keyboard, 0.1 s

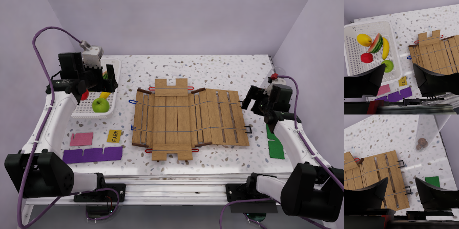R 355 719 459, 8 61 79, 96 16 -23, 86. L -271 624 507, 19 60 78, 98 -6 -20, 87. Camera 850, 0 87 50, 100 0 0

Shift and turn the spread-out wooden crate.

R> a8 s7 k1
